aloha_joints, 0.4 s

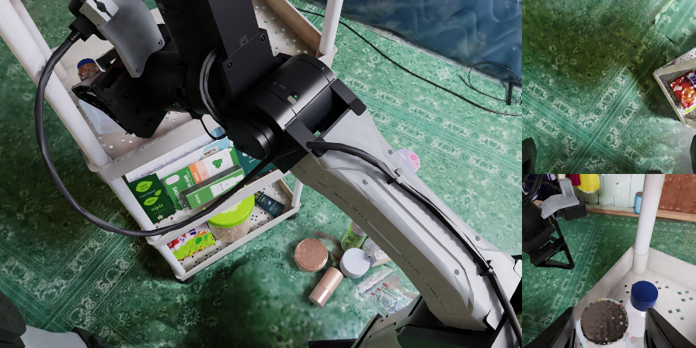R joints 46 90 110 -39 -19 -6, 271 134 632, 38 88 -30, 92 -40 -2, 43. L joints 41 90 110 -89 18 36, 269 395 489, 46 -1 -89, 2 -100 2, 98. Camera -35 -34 945, 49 -2 -87, -4 -100 0
[0.715, 1.572, 1.916, -1.554, 0.313, 0.636, 1.00, 0.808, 1.569, 1.920, -0.677, -0.337, -0.096, 0.44]

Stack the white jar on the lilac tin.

[0.715, 1.572, 1.916, -1.554, 0.313, 0.636, 1.00, 0.752, 1.462, 1.860, -0.753, -0.399, -0.134, 0.45]
